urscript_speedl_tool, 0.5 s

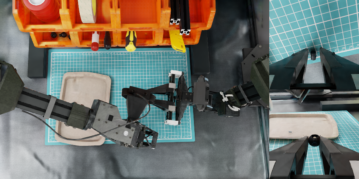R 56 728 120, -99 -1 10, 10 0 99, 13. L 4 784 10, -2 100 0, 97 1 -24, 13. Camera 800, 3 98 18, 100 -3 0

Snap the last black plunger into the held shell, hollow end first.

speedl(in_tool([0.000, 0.000, 0.000, 0.00, 0.00, 0.00]), a=5) # right
rq_move(255) # right
speedl(in_tool([0.001, 0.000, 0.000, 0.00, 0.00, 0.00]), a=5) # left
rq_move(255) # left
